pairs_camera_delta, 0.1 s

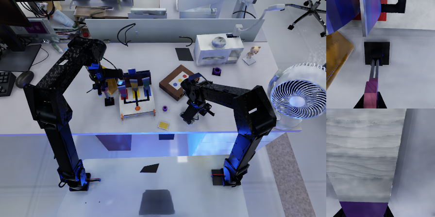R 180 -7 936, 25 21 95, -72 -61 32, 32. L -270 -90 861, -1 48 88, 20 86 -47, 10. Camera 832, 1 -48 -88

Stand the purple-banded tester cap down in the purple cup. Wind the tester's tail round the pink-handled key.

R: position x=+0 y=-9 z=-18 rotation rx=-0.1 ry=-0.3 rz=+0.7 grip=-6 | L: position x=+11 y=+12 z=-19 rotation rx=+4.3 ry=+6.0 rz=+10.8 grip=-7
